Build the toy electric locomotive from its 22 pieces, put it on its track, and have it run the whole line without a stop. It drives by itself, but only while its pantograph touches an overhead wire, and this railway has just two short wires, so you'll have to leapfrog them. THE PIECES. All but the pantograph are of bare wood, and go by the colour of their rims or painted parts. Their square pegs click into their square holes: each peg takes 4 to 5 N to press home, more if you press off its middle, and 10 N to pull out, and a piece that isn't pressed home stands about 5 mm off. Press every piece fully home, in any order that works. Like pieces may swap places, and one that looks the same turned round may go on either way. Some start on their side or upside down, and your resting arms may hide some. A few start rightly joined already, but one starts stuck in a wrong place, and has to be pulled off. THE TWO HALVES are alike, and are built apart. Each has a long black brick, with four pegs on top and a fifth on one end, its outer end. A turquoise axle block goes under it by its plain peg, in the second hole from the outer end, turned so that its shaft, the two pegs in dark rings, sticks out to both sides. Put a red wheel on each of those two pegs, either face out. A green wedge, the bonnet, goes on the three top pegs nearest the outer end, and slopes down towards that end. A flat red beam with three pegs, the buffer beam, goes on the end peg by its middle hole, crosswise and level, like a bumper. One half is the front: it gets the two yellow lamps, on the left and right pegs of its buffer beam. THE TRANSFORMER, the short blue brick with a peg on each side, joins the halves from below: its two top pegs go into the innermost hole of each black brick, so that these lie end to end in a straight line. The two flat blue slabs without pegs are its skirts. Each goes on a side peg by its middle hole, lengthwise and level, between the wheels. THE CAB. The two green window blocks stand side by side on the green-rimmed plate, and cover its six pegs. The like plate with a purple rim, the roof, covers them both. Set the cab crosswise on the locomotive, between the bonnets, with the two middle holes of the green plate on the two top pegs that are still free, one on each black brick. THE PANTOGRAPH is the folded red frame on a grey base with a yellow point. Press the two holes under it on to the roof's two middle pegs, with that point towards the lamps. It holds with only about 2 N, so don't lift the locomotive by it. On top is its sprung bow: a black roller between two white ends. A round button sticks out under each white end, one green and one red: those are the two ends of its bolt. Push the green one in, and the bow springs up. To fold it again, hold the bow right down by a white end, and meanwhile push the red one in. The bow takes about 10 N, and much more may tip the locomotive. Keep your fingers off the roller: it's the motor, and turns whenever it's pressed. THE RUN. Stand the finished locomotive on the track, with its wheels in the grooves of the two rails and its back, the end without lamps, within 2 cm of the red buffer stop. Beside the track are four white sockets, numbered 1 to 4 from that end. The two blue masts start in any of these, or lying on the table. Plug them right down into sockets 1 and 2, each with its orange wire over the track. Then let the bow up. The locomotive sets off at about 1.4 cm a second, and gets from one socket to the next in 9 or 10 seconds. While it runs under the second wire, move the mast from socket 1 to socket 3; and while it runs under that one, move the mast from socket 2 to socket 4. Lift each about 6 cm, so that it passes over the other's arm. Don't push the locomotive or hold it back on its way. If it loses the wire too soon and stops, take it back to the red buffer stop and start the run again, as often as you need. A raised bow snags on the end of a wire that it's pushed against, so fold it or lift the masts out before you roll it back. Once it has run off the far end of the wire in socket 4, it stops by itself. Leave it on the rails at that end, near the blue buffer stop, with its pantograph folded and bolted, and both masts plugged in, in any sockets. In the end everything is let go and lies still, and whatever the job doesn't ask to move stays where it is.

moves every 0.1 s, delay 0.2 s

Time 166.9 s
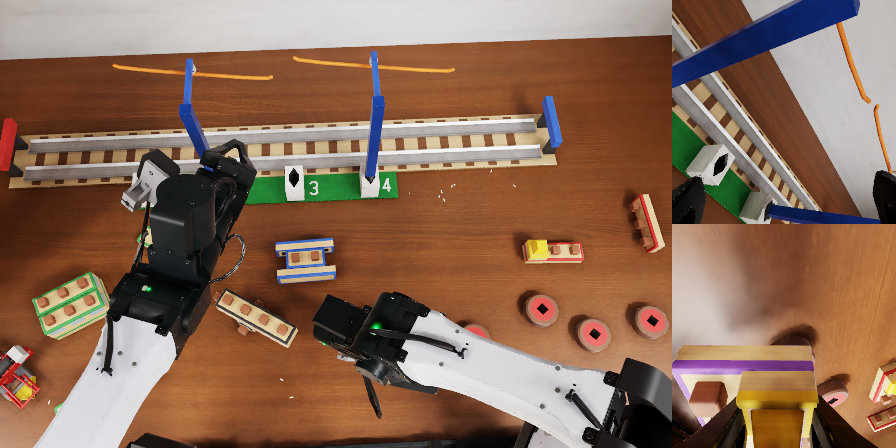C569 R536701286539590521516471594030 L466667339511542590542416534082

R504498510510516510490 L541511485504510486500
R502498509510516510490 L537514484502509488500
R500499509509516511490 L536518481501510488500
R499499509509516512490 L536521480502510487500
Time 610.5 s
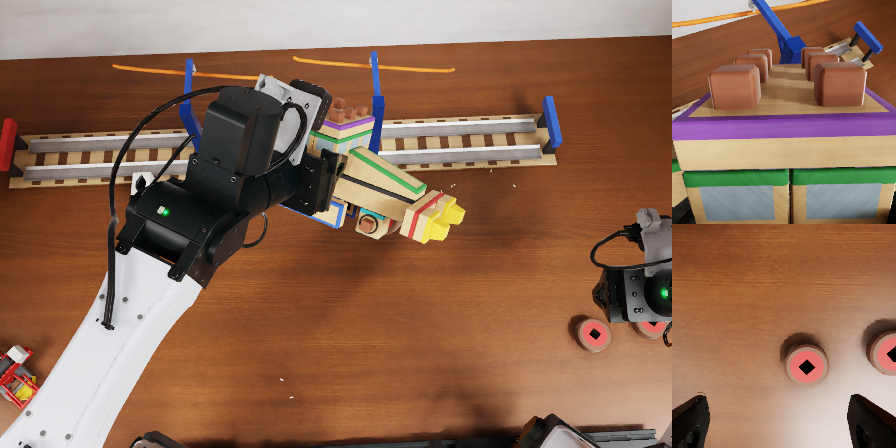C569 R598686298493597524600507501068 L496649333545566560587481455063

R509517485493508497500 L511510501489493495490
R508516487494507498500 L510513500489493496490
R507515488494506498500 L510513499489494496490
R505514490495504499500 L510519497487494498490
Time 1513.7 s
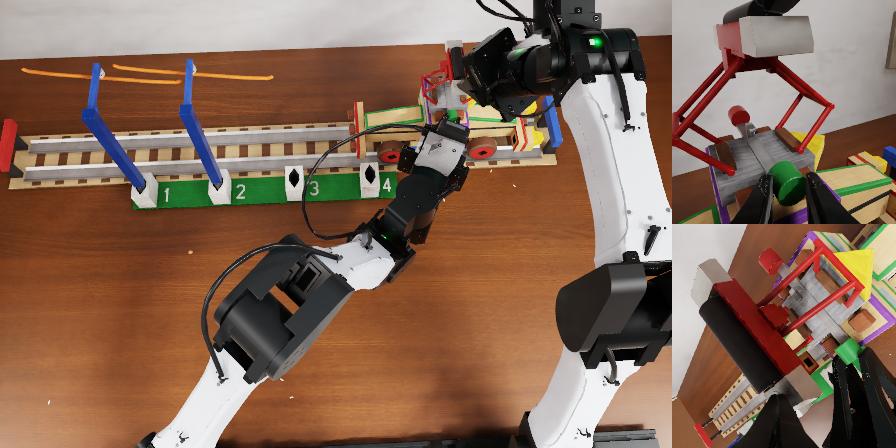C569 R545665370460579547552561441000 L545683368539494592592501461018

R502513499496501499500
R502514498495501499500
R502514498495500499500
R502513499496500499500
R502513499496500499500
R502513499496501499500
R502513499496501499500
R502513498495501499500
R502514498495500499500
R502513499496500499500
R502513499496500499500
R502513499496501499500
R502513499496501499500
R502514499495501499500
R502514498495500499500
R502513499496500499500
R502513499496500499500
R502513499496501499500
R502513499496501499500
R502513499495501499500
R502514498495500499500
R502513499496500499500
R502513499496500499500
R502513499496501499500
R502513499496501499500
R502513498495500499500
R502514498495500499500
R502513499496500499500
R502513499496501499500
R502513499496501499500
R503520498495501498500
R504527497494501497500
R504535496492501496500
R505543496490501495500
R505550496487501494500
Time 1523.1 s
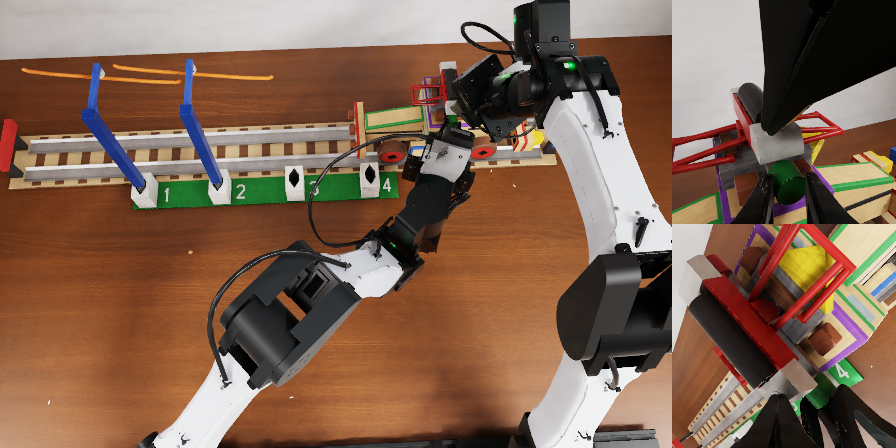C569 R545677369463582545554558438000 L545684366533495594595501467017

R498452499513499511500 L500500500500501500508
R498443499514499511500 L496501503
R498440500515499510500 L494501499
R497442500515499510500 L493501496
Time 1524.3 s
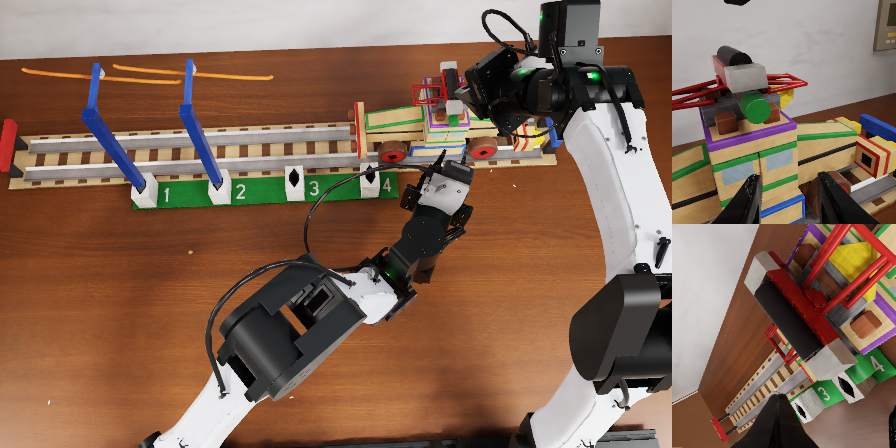C569 R544669369454572553545570445000 L546689355538497592592502462028

R499462499510498504500 L484484491501495498500
R498462499510498504500 L485482493501495498500
R498463499510499504500 L484482494502495498500
R499462499510499504500 L484482494502495498500
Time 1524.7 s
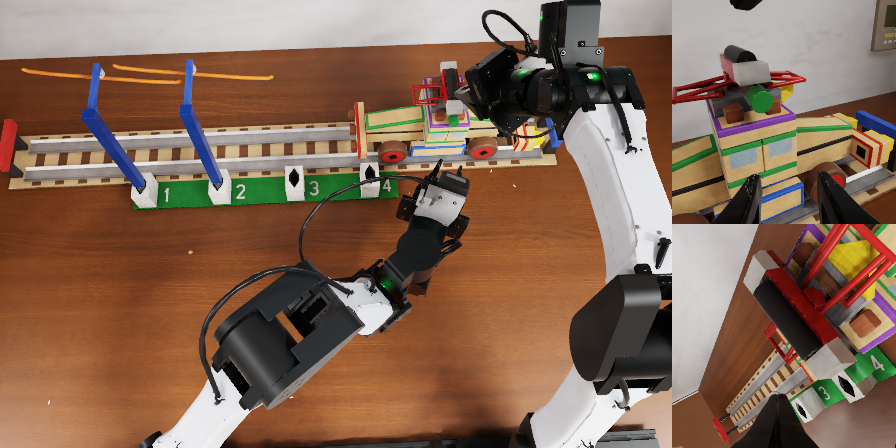C569 R544669369454572553545570444000 L544689350538497592593502462028

R499463499509498504500 L484483494502495498500
R499463498509498504500 L485483495501496498500
R499463499509498504500 L486483496501496498500
R499462499510499504500 L487482499501495497500
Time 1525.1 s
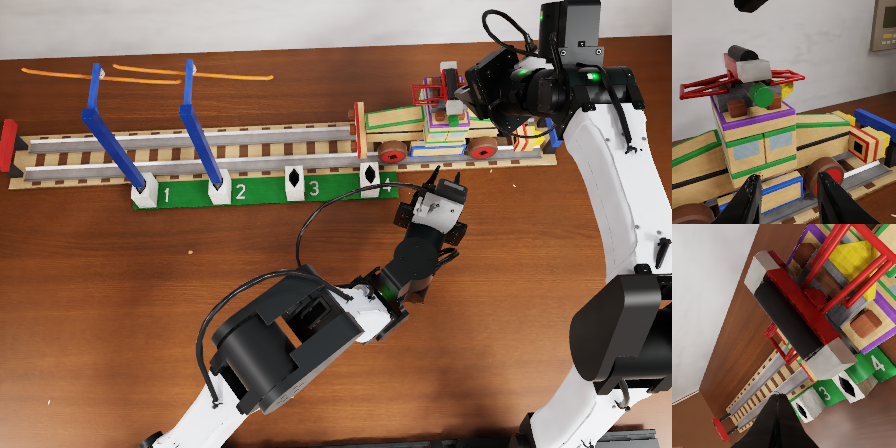C569 R544669369454571553545570445000 L543689347538497593593502462028

R499462499510499504500 L487482500502495497500
R499463499510499504500 L487483501502495497500
R499463499510498503500 L487484502501496498500
R499463499510498503500 L488485502501496498500
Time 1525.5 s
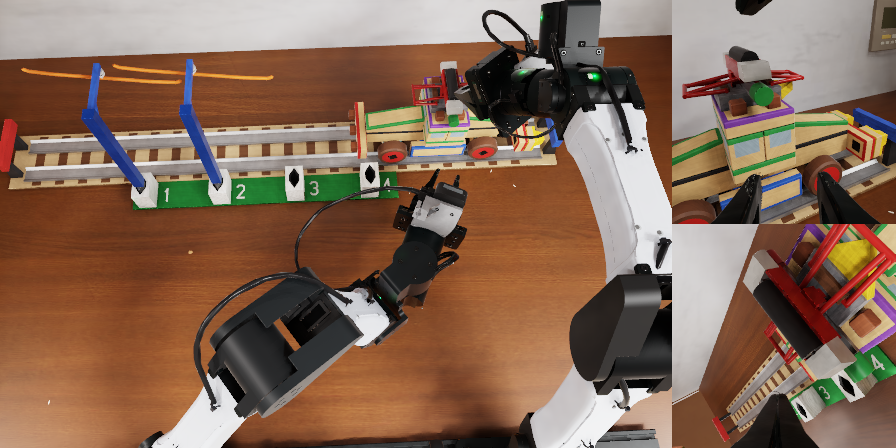C569 R544669369454571553545570444000 L542688346537496593593502463028

R499463499509499504500 L488485502501496498500
R499463499509499504500 L488485502501496498500
R499463499510499504500 L488485502501496498500
R499462499510498503500 L488485502501496498500
R499463499509498503500 L488485502501496498500
R499462499510498503500 L490486503501496498500
R499462499510499504500 L493492502500497499500
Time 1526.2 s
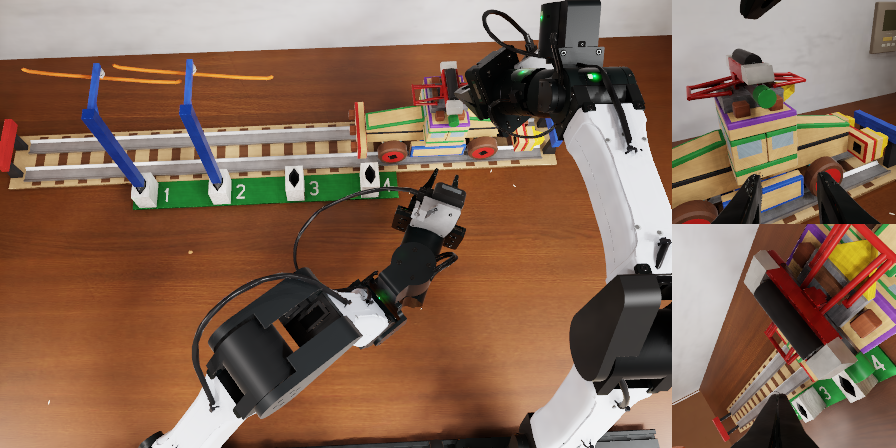C569 R544669369454571553545570444000 L542687346537496593593502463028

R499462500510498504500 L495498501
R499462500510498504500 L496502501
R499462500510499504500 L497502501
R499462500510499503500 L497501501
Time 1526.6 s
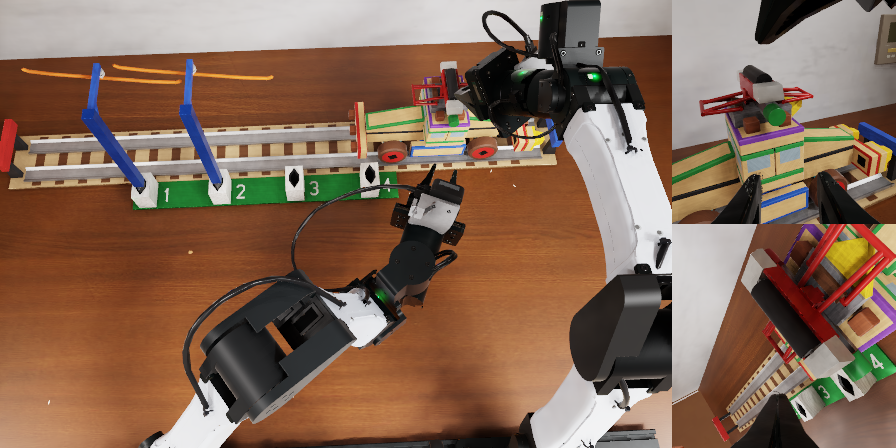C569 R544669369454572552545570444000 L541684346535494593594501465028

R499462500510499503500 L498501501
R499462500510498503500 L498501501
R498462500510498503500 L498501501
R499462500510499503500 L498501501
R499462500510499503500 L498501501
R499462500510499503500 L498500501
R499462500510499503500 L498500501
R499462500510499503500
R499465500510499503500
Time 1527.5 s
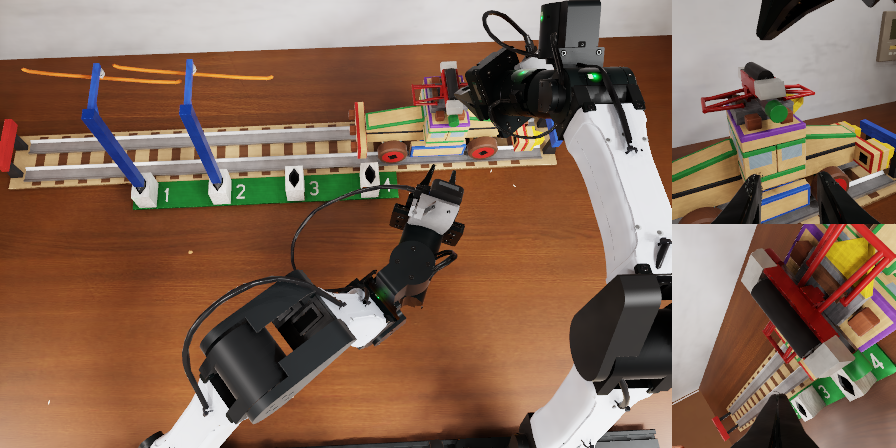C569 R544669369454571552545570444000 L540684346535495594594501465028

R499472502508499503500
R499483502504499502500 L498500501
R499491502
R499493502
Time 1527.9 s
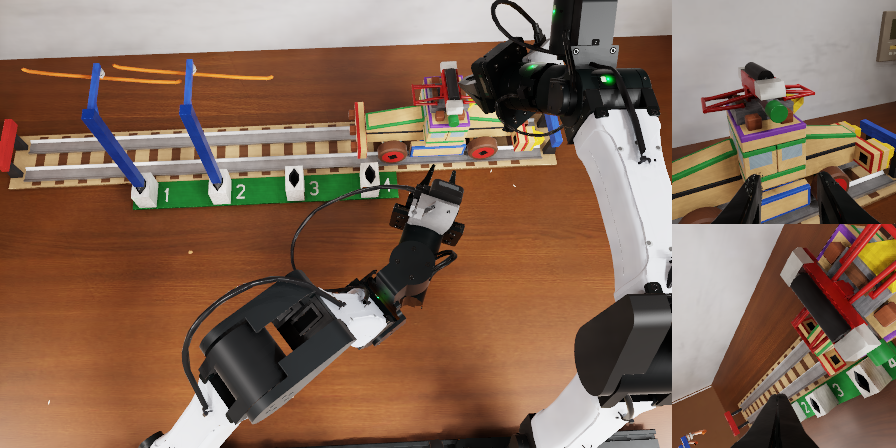C569 R544661369452567557544574450000 L540684346535495594594501465028

R500495502
R500495502
R500495502
R500495502
R500495502
R500497502
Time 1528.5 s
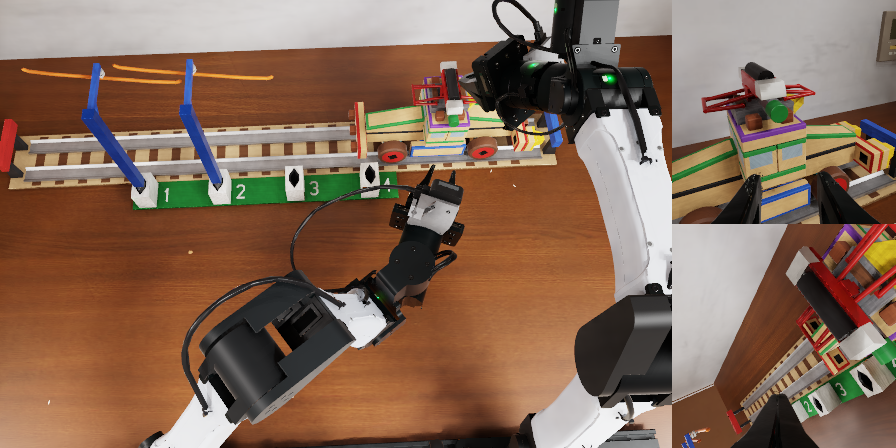C569 R544661369452566557544575450000 L540684346535495594594501465028

hold
hold
R500502501
R500502501
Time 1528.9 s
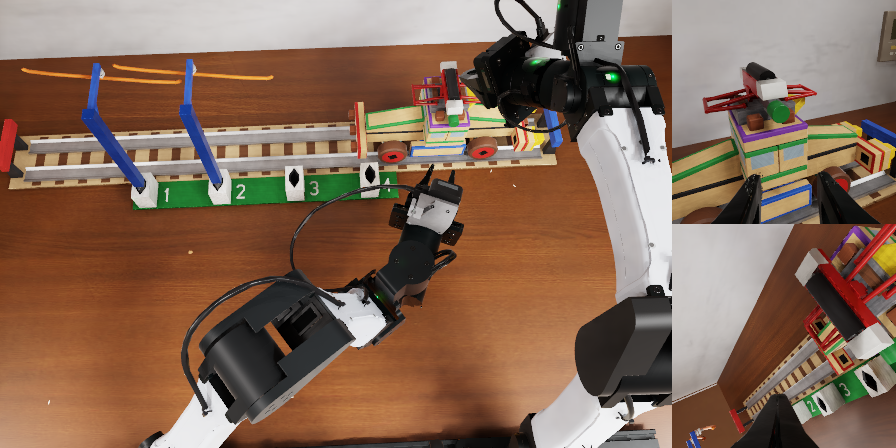C569 R544659369451565558543576451000 L540684346534495594594501466028

R500502501
R500503501
R500503501
R501504502500499499500 L501497501500500500471
R503505503 L502494501500500500471
R506509505501496497500 L503487502501500499492
R508512507501495496500 L505480503
R510518510502492493500 L506471505
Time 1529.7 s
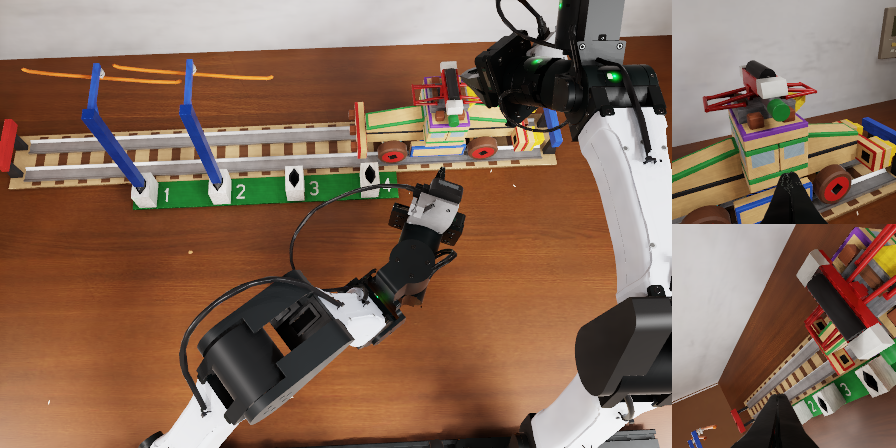C569 R544658369451565558543576452000 L540684346534496594594502466000

R512524511502489492500 L508462506
R516529513504487490500 L509449507503500496500
R518531514505485489500 L508443506503500496500
R515527512505485490500 L507448505503500496500
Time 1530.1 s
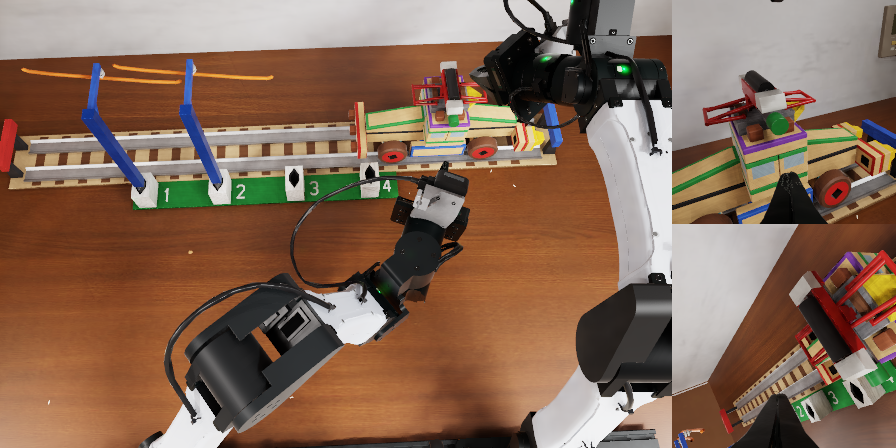C569 R549661371451566557549575456000 L541679347535499594594504466000

R517528512506483490500 L505448504504500495500
R519529512507482489500 L504449503503500496500
R519529511507483490500 L503453502503500496500
R521533511508481489500 L501450502503500495500
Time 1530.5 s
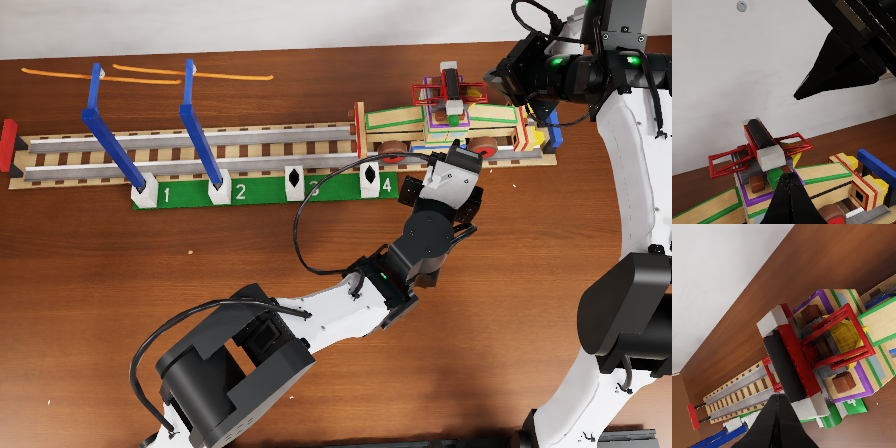C569 R556667375450568554561572466000 L542666348535498594594504465000

R523535511509479489500 L500452502503500496500
R519531509508481491500 L500461502503500496500
R521533508508481491500 L494463507503499497500
R522533507510480491500 L488466513501499500500
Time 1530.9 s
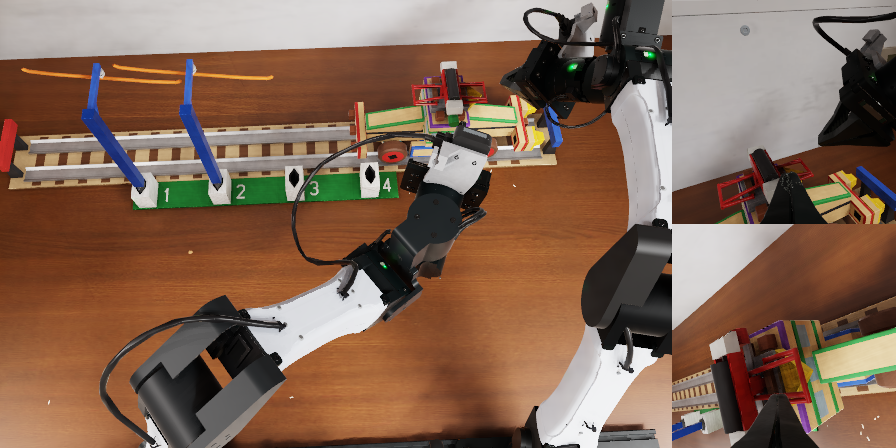C569 R565675379449569552571567481000 L541655348534498594594503466000

R519530507509482492500 L487468514
R519531504508483493500 L482466518503499499500
R517530504509483494500 L480469520502500501500
R518530504509482494500 L478473523501501503500
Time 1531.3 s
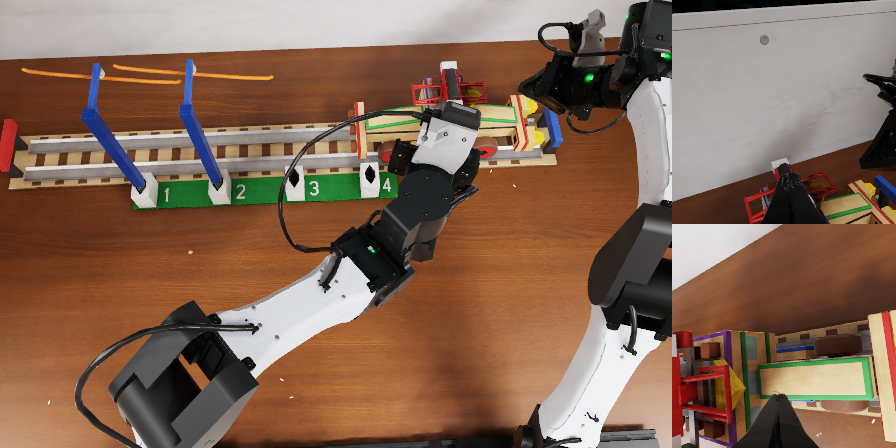C569 R573683381447569549578562497000 L535649352531500595595505469000

R517529502508484495500 L475474524502501503500
R514528502508485496500 L475475523502502503500
R511525501507487496500 L475477522501502504500
R506520501505489498500 L486479515502503503500
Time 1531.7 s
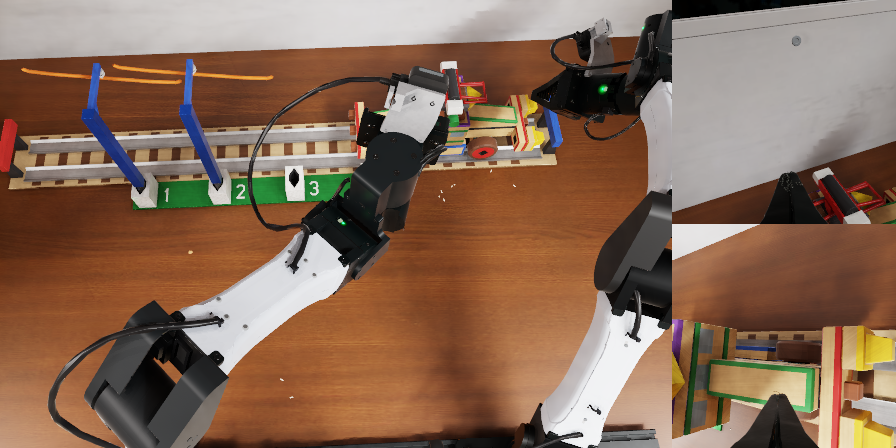C569 R581689382445569548581557512000 L524645360527505596596508473000

R503521501504491499500 L485479514502503502500
R502524501503493499500 L481482515501503503500
R502528501503494500500 L472482519501501504500
R501527499501495500500 L481480515503502502500
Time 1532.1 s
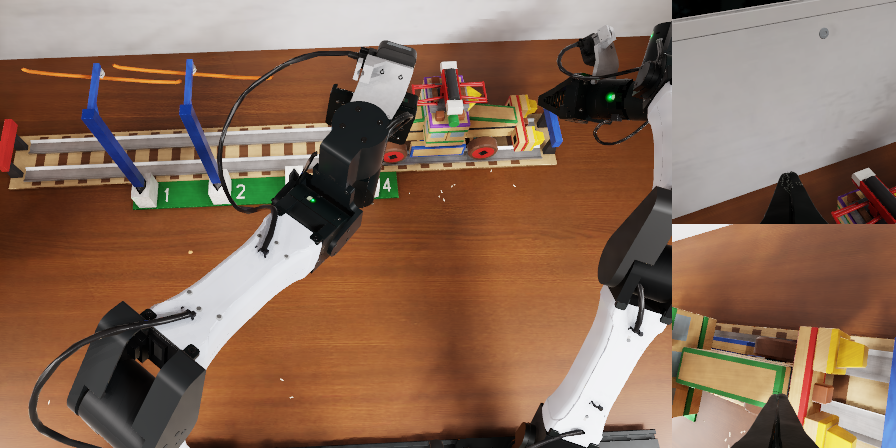C569 R584692382443568547582553522000 L515644366525509596596511474000

R498531495498496502500 L483480512502503502500
R496535494496497502500 L480483512501503503500
R495536494495497503500 L471483516501502504500
R495533494495497503500 L480481513502502502500
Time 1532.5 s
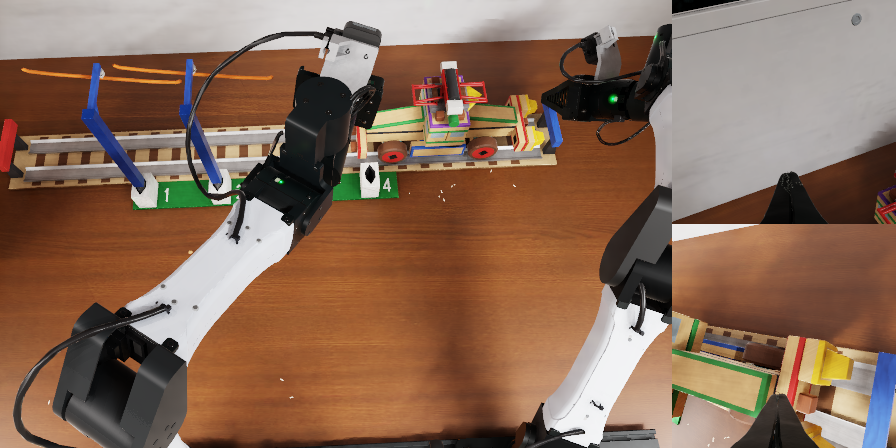C569 R586693384444566549582550527000 L504644371522514596596514476000

R495530494496497502500 L481482511502502502500
R496526494496498502500 L479483509501503502500
R496524494496498502500 L469484512500502503500
R496523494496498502500 L478482510502502502500
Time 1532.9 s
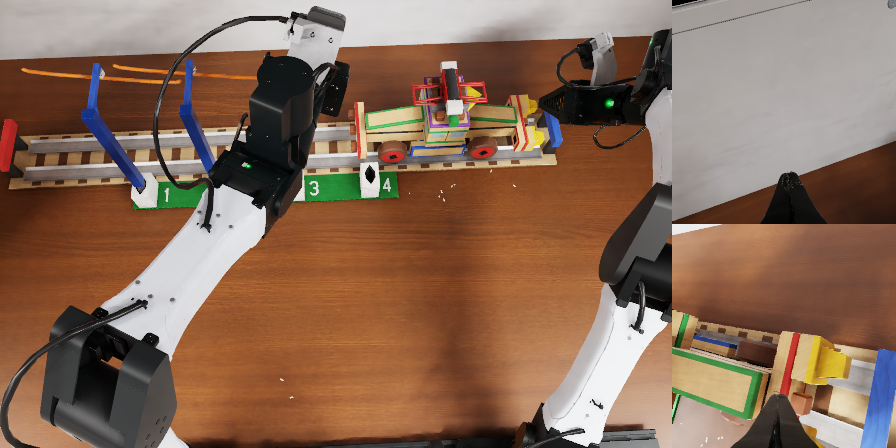C569 R586696384443566549582550527000 L494644375520518596596516477000

R496523494496498502500 L480481508502503502500
R496523494496498502500 L478484506501503502500
R496523494496498502500 L468484508500502502500
R496523494496498502500 L478481507502502502500
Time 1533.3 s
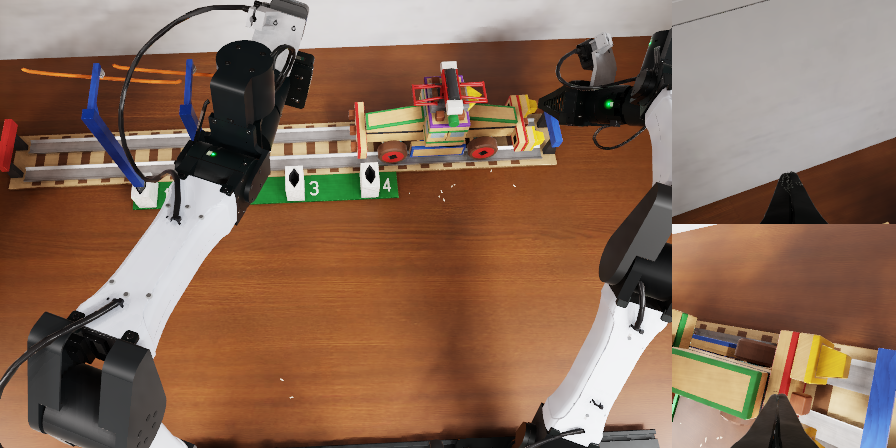C569 R586696384443566548582550527000 L482645377517523596596518479000

R496520496496498502500 L479481505502503502500
R497514497498499502500 L477483503501504502500
R498506499 L467484504500502501500
L478482504502502501500
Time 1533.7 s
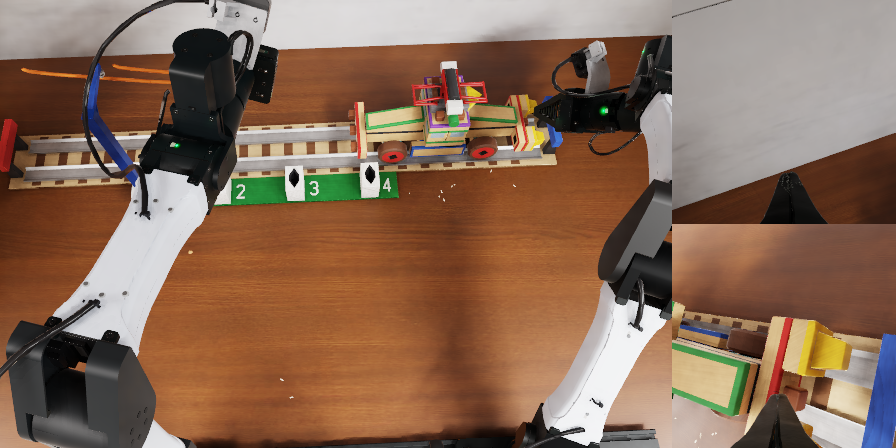C569 R585701382442567546581552527000 L471645379514528595596519480000

R499498500 L480481502502503501500
L478483500501504501500
L467483500500502501500
L477481501502503501500
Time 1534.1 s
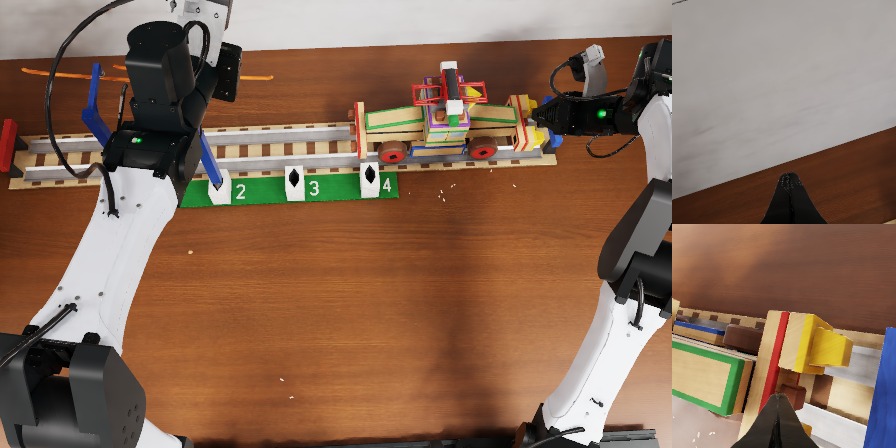C569 R585702382441567545581553527000 L459646379512532594597518481000

L479481499502503501500
L477483496501504500500
L468483495500502500500
L478481498502503500500
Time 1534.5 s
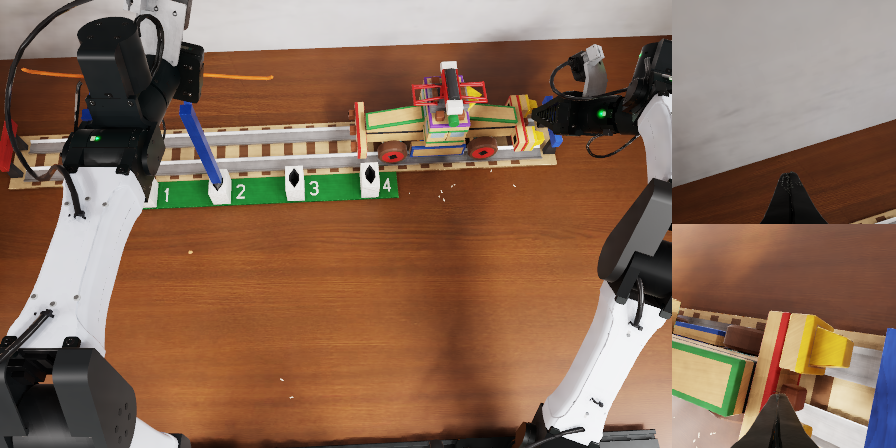C569 R585702382441567545580553527000 L448646377510537593597517483000

L480480496502503500500
L478482493501504500500
L469483491501502500500
L478481495503503501500
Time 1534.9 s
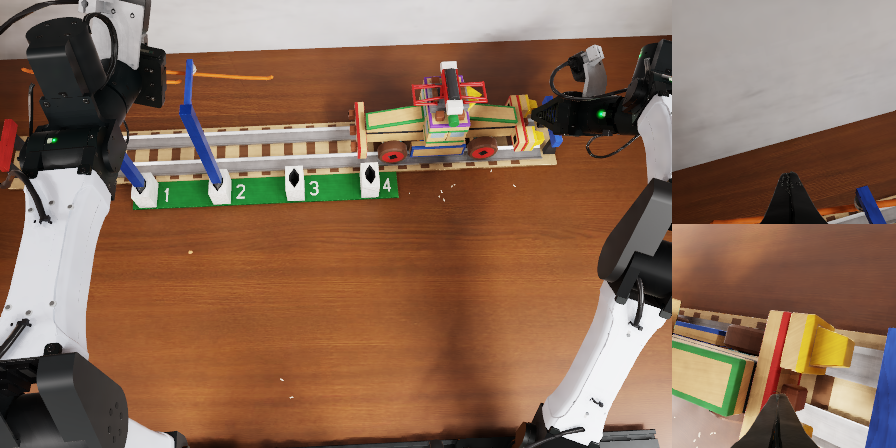C569 R584702382441567545580553527000 L436646374508541591598514484000

L481481493503503500500
L479483490501504499500
L470483486501502499500
L480481492503503500500
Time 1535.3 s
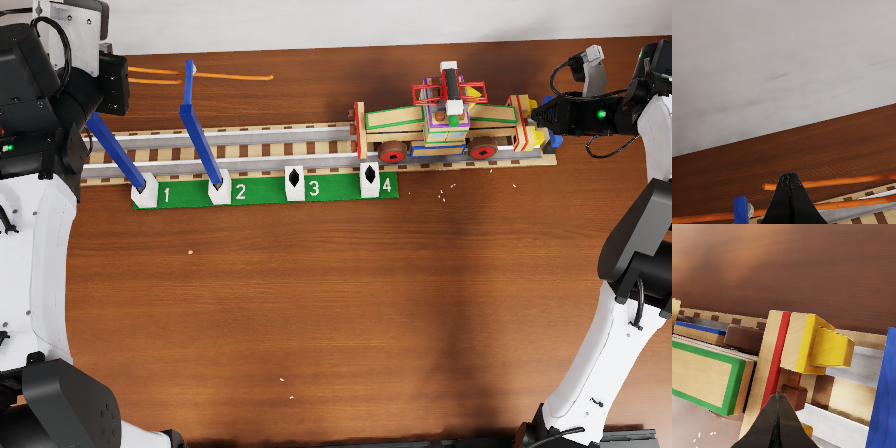C569 R584702382441567545580553527000 L426646370507544590598512487000

L483480490503504500500
L481481487502504499500
L472481483502502498500
L482480490503503500500
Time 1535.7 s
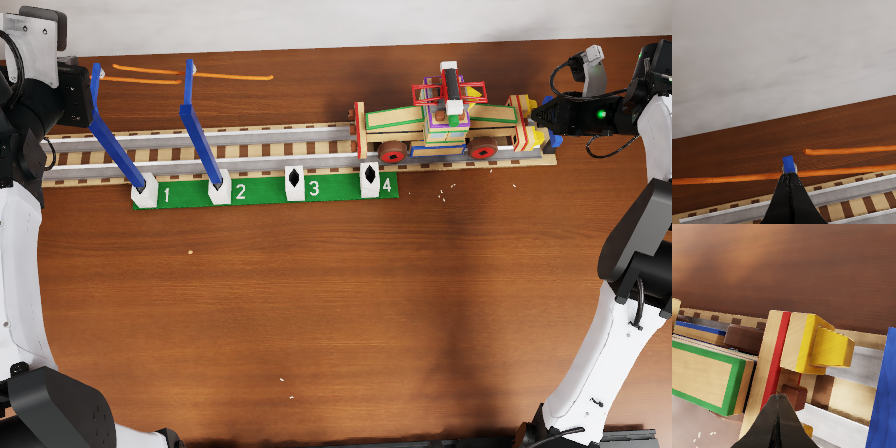C569 R584702382441567545580553527000 L416645365506547588599509489000

L485480488504503499500
L483481484503504498500
L481482484503503498500
L481487487504503499500
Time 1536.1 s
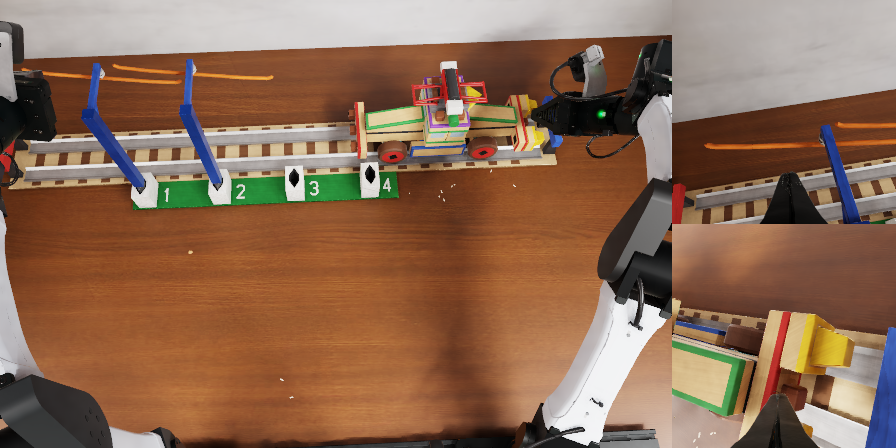C569 R584702382441567545580553527000 L406644358505549587600504492000

L483494490504503499500
L483509494503503499500
L485525499502504498500
L492529503500505498500
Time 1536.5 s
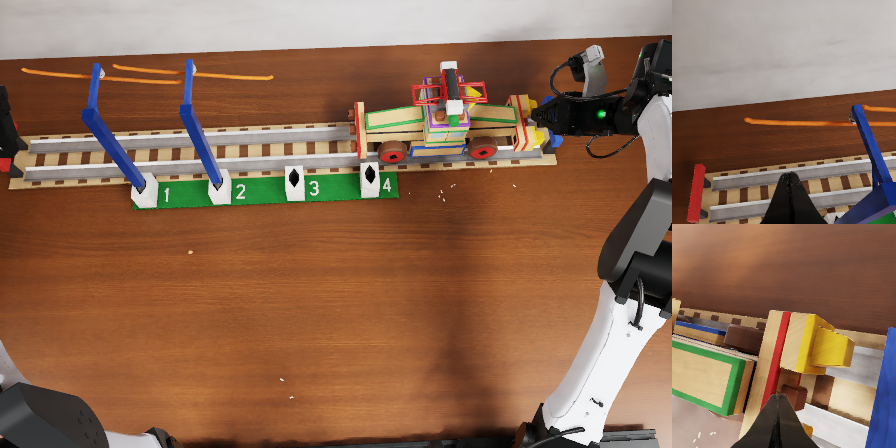C569 R584702382441567545580553527000 L397642352503547588600502495000

L496537506499505498500
L497542510499504499500
L497554511498504498500
L497545509497504497500
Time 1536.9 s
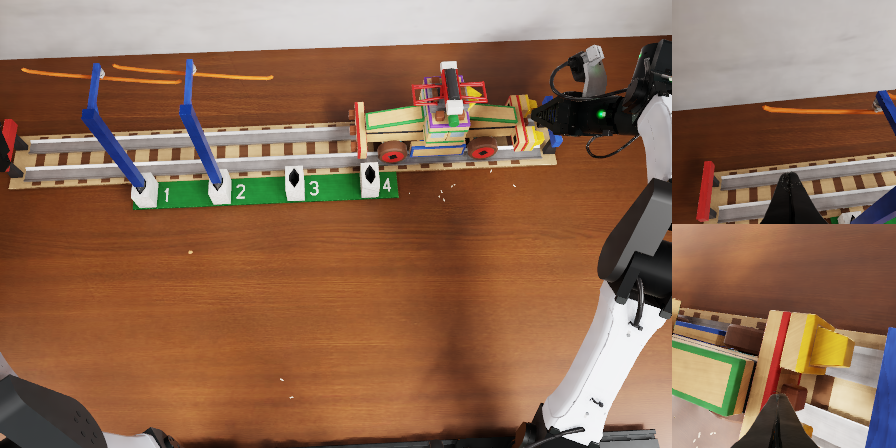C569 R584702382441567545580553527000 L393648351503545589600502495000

L499548507496503497500
L500548507498503498500
L501556506498503498500
L501549505496503497500
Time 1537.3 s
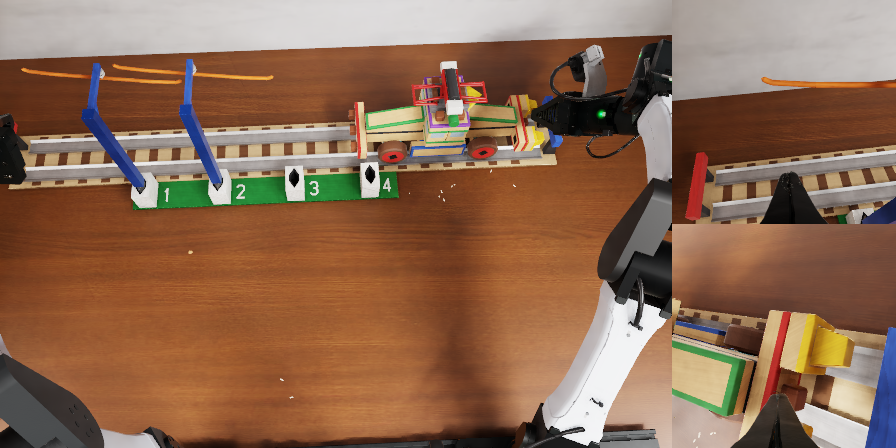C569 R584702382441567545580553527000 L392659353504544589600502495000

L503550502496503497500
L504548501498503499500
L506556499497504498500
L505548499496503497500
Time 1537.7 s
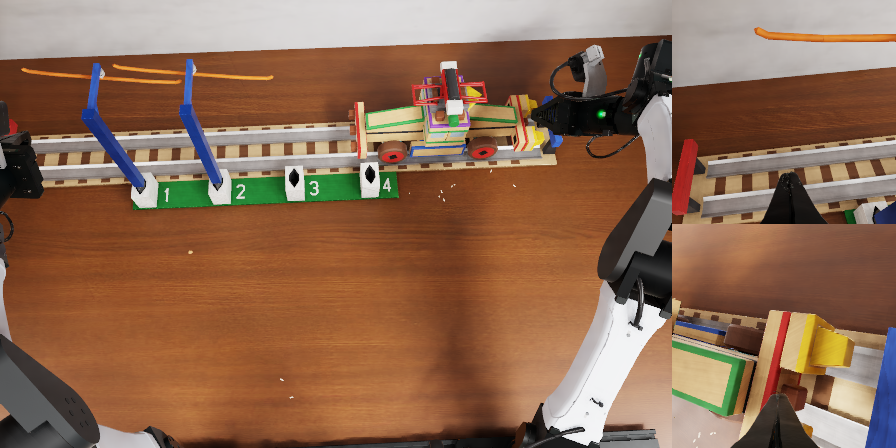C569 R584702382441567545580553527000 L392671353504544590600502495000

L507547497496503497500
L508545496498503499500
L508545495498503498500
L509547495496503497500
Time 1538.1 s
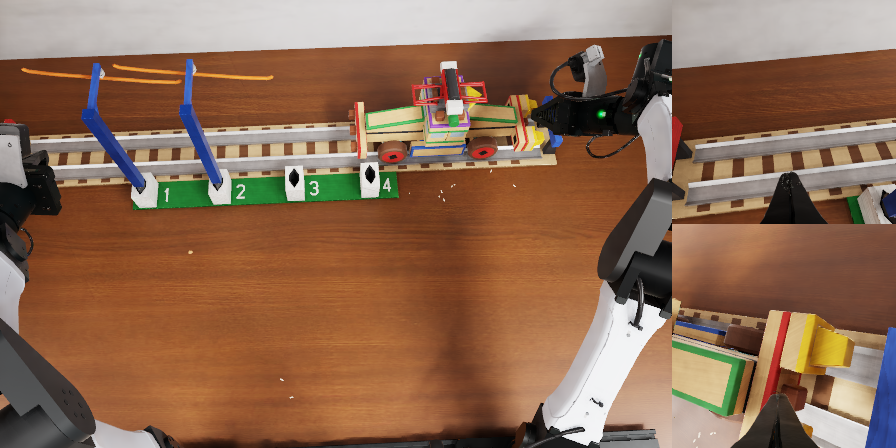C569 R584702382441567545580553527000 L393682351504544590600502495000

L509541496497503498500
L508534497498503498500
L508530503497503498500
L507527508497503498500
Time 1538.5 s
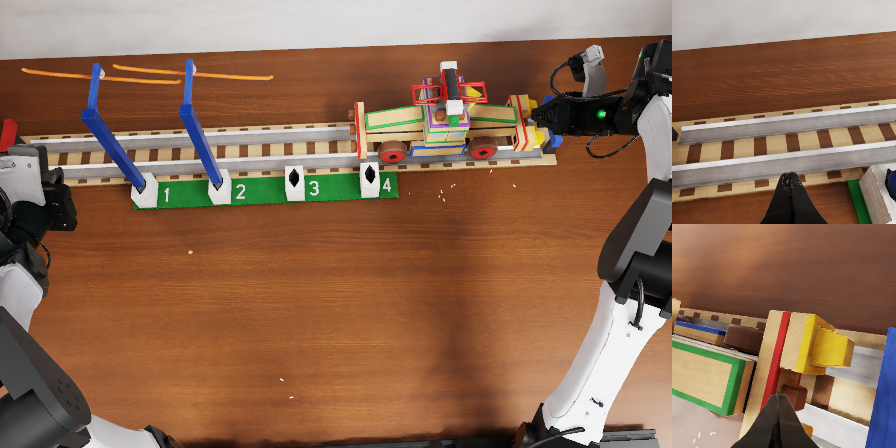C569 R584702382441567545580553527000 L395691349504545589600502495000

L507524511498503498500
L506522512498503499500
L507518511498503499500
L506516512498503499500
